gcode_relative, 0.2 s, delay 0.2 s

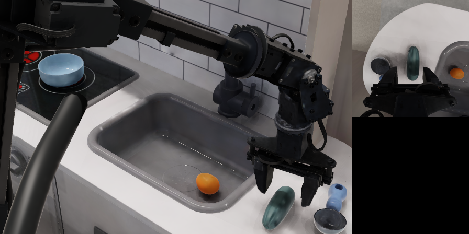R 312 -119 96, 4 -2 -100, -21 98 -3, 45. Camera -147 -350 548, 62 54 -58, 66 -75 0

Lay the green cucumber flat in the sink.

G91 G1 X0.9 Y-0.3 Z-5.6 A0.0 B0.0 C0.0 S45.6
